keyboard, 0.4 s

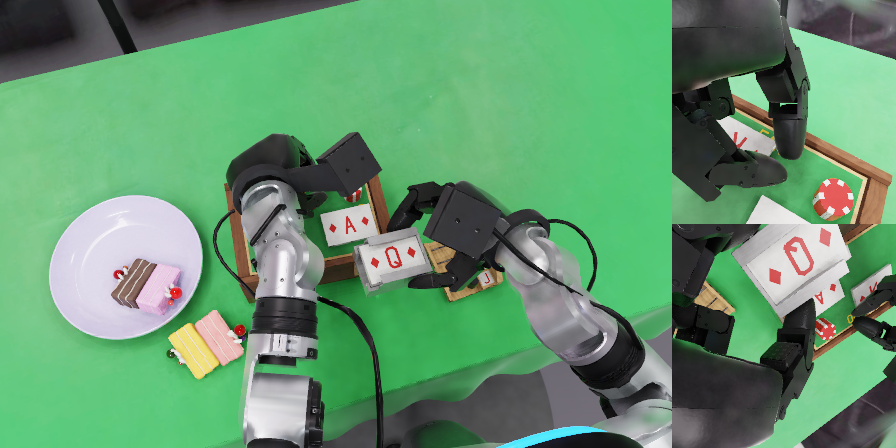R 77 604 228, -67 71 -22, -29 1 96, 53, tips 12 48 133, 11 111 128, -32 41 64. L -26 656 330, 42 91 6, 17 -1 -99, 7, tips 7 -78 119, 7 -92 127, -39 -44 57. Camera 771, 0 92 40, 100 0 0

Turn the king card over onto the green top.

R> x17 L> d1 f11 z5
